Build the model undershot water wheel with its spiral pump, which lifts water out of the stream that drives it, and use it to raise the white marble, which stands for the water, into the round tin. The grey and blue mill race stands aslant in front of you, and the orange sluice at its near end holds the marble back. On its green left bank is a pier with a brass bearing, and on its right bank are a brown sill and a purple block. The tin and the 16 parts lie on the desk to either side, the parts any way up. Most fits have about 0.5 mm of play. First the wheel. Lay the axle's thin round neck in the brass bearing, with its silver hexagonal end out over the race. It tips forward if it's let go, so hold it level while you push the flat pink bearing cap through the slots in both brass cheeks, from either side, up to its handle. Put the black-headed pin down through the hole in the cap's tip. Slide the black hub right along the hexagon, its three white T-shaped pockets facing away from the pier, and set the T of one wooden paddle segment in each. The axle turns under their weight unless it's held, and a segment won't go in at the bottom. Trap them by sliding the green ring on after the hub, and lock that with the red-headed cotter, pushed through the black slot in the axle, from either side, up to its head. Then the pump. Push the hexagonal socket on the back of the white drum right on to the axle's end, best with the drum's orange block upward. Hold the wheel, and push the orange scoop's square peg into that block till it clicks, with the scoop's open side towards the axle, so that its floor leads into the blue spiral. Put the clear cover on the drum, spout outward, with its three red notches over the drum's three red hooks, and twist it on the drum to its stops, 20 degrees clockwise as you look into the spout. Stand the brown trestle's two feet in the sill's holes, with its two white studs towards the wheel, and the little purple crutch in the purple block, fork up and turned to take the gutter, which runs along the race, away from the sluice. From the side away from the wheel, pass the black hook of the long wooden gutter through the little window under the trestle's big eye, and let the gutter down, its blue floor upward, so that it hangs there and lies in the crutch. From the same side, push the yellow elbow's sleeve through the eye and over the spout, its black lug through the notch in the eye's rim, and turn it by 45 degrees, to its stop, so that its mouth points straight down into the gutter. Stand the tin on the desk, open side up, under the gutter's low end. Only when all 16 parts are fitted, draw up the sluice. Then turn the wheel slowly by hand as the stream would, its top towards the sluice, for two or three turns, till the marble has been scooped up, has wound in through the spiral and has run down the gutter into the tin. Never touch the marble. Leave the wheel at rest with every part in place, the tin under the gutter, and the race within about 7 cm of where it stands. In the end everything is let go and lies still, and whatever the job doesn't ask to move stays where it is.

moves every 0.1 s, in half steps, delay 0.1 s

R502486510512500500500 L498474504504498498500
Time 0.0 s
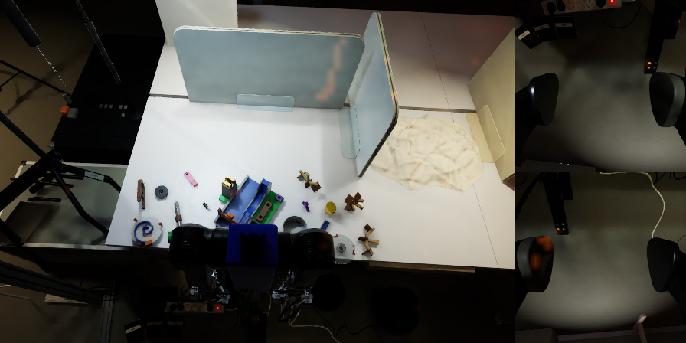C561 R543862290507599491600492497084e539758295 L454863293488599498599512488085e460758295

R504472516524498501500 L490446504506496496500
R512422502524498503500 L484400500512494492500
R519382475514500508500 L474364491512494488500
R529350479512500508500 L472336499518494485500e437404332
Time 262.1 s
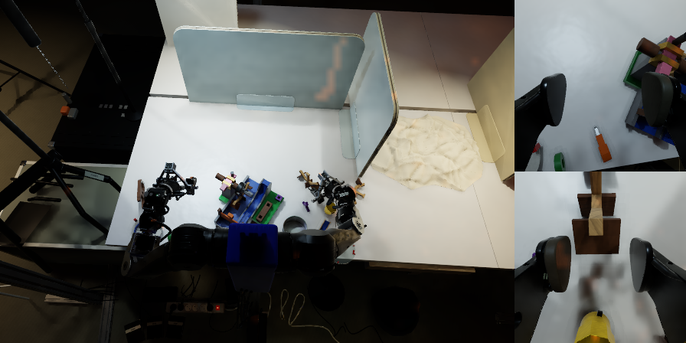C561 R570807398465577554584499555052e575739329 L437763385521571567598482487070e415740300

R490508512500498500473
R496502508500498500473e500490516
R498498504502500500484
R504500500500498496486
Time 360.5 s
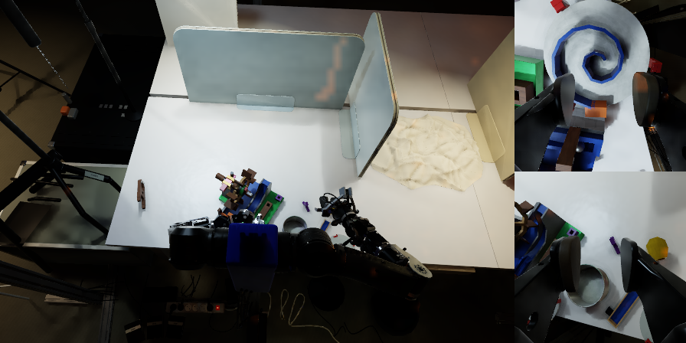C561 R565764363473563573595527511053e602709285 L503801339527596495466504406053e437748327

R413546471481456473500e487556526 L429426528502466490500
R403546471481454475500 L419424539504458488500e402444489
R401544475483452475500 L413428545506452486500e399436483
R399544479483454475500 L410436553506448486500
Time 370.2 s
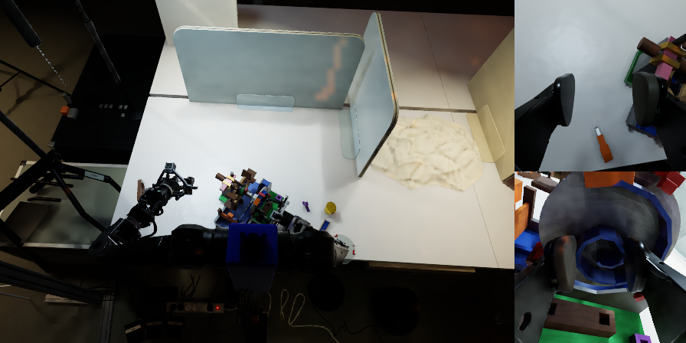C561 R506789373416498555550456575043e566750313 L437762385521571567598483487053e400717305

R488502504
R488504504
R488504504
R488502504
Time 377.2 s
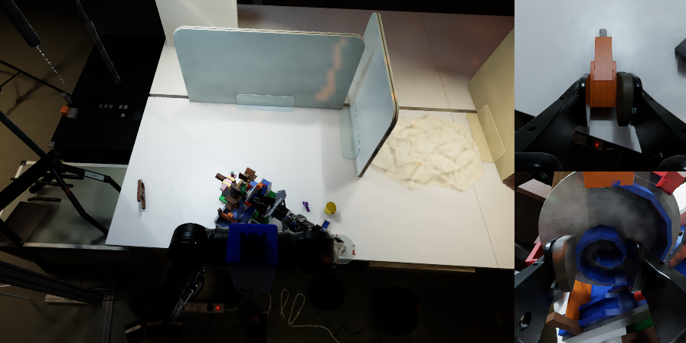C561 R501787378417499556543563565043e564750317 L443816348482564575597500524023e437747273

L498502502500498500488
L498502502500498500488
hold
hold
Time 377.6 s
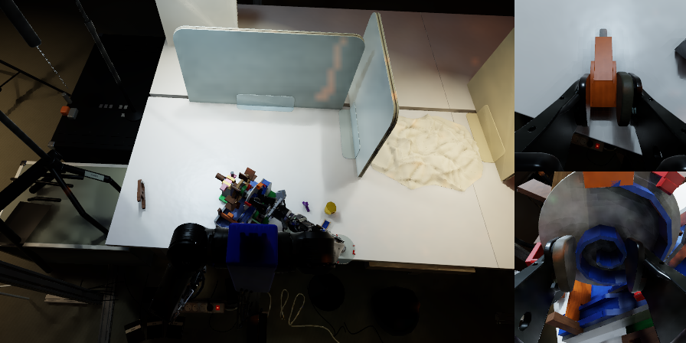C561 R501787378417499556543563565043e564750317 L443816348481563575597500524023e437747273

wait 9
L500476500
L498452502
L504418512500502500490
L505402520496504502490
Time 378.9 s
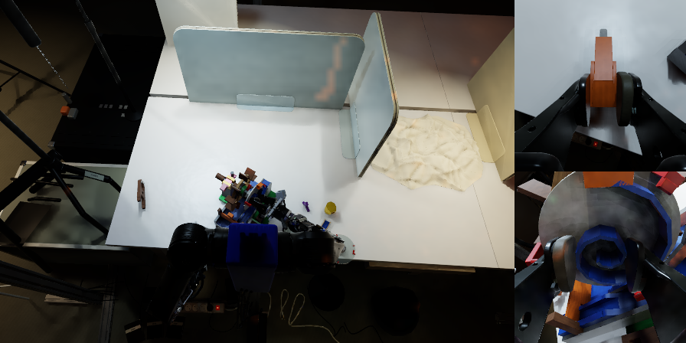C561 R501787378417499556543563565043e564750317 L444811348480565573597500526023e435745272

R500500504 L513384532496506500490e476480491
L517378539496506498490e482490503
L523378543498508494490
L532380549500516492490
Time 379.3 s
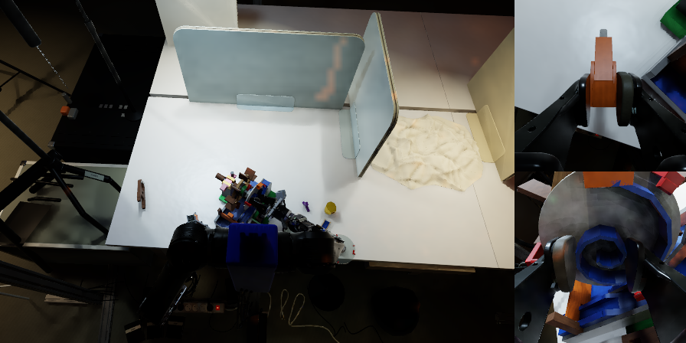C561 R501787378417499556543563565043e564750317 L447790353484572568597499524023e429743273

L538380561504526488490e472510559
L548384565506534484490e484520567
L554388568509538480490
L564392568509544474490
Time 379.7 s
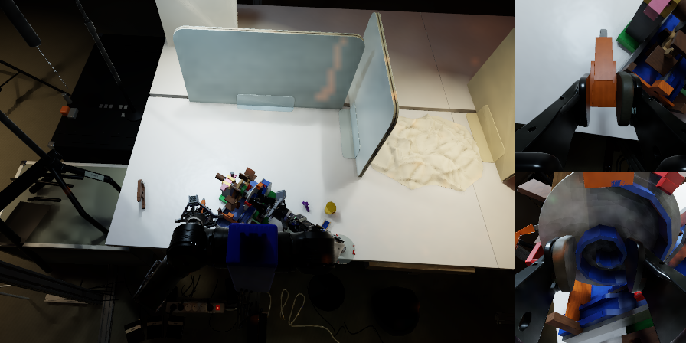C561 R501787378417499556543563565043e564750317 L457770362509575566599486503023e425744285

L572404568509550480490e491516608
L576414568513552484490e504514616
L595452547514548496490
L603488529512544514490
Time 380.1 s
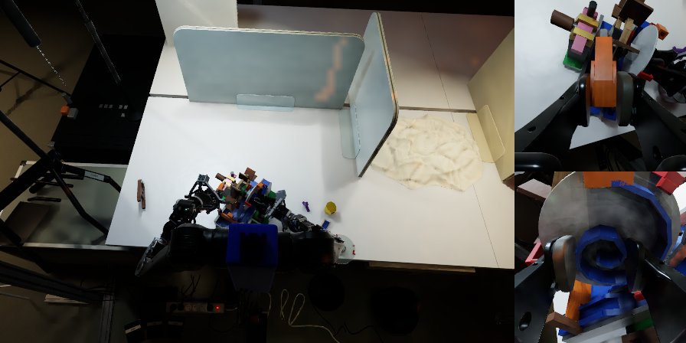C561 R501787378417499556543563565043e564750317 L471758371537570561593475472023e424747301

L614528498509538524490
R500500504 L608546489511528532490
L593548477507522528490e549518538
R500500504 L579540476503520520490e541512531
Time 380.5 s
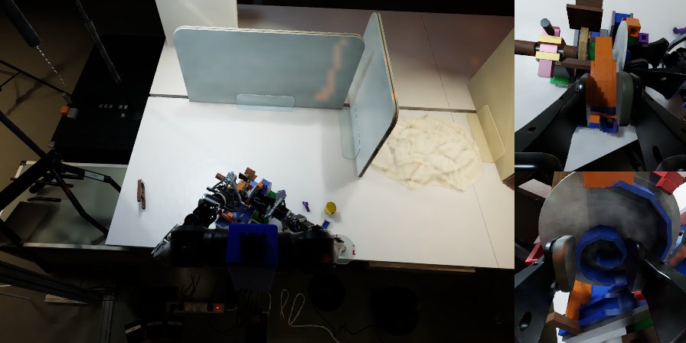C561 R501787378417499556543563565043e564750317 L489764372535574557588494453023e432751313

L540518491504512512490
L518504497
L504496500
R500500504
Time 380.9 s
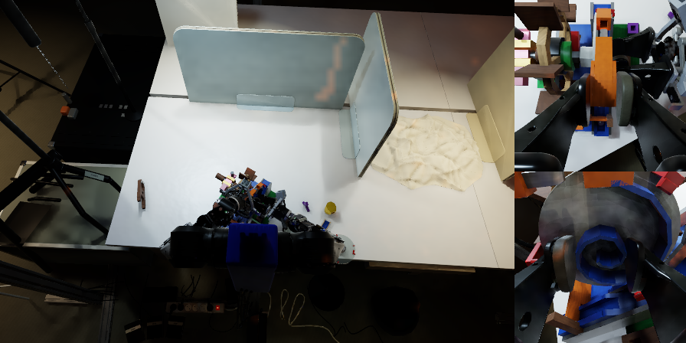C561 R501787378417499556543563565043e564750317 L496768370534576555585501447023e437752317

hold
hold
hold
hold
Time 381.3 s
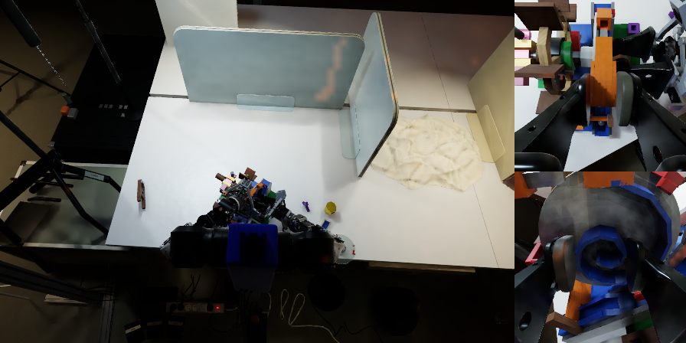C561 R501787378417499556543563565043e564750317 L496768370533576555585501447023e437752317

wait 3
R500500504
hold
Le481488519
Le469476533
L494500504
L494500504
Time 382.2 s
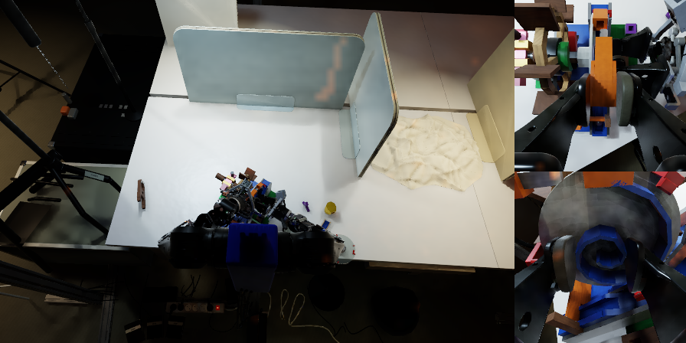C561 R501787378417499556543563565043e564750317 L497768370534576556584502447023e435750320

hold
hold
hold
hold
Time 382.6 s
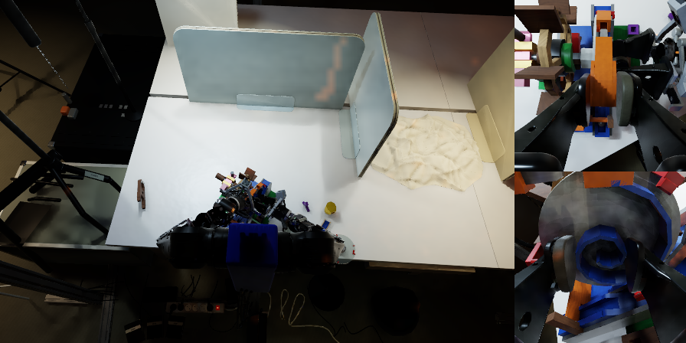C561 R501787378417499556543563565043e564750317 L496768370534576556585502447023e434750320

hold
hold
hold
hold
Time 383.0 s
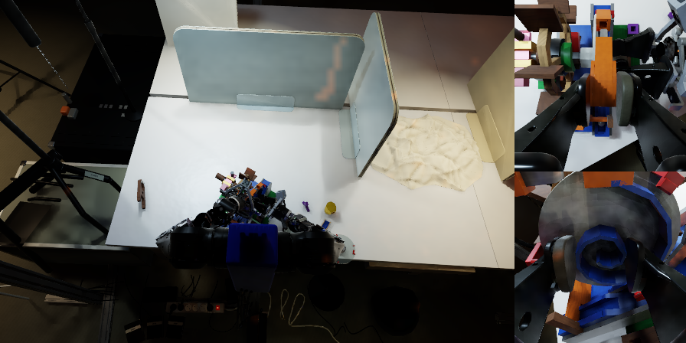C561 R501787378417499556543563565043e564750317 L497768369534576556585502447023e433749321

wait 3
L504502506
L506504512498502500490
L506502510
L504498506
L502498502
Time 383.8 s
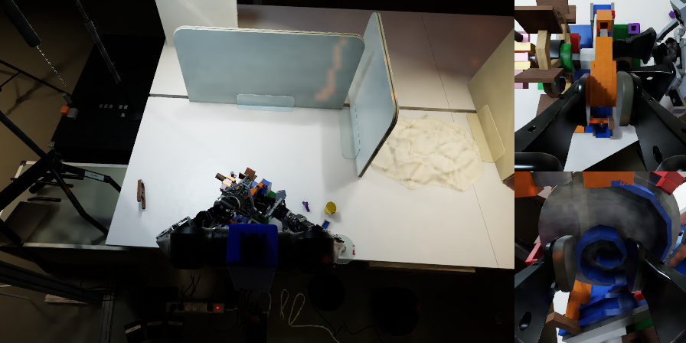C561 R501787378417499556543563565043e564750317 L497769371534577555584501446023e434749322

R500500504
hold
R500500504
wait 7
L504504502
R500500504 L506508504
L506508506
L506508506
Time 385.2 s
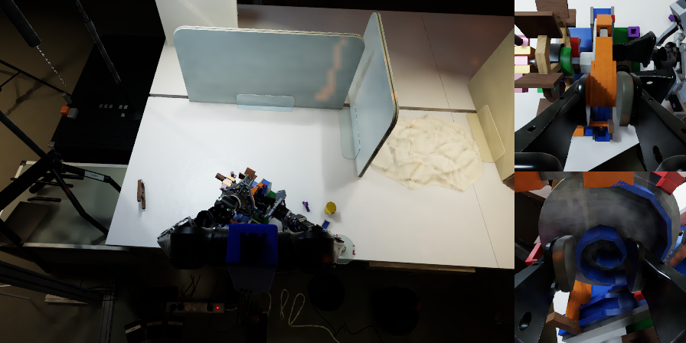C561 R501787378417499556543563565043e564750317 L498769372534576555584501446023e435750322

L506508506e514508492
L506508506e514510492
L504506504
hold
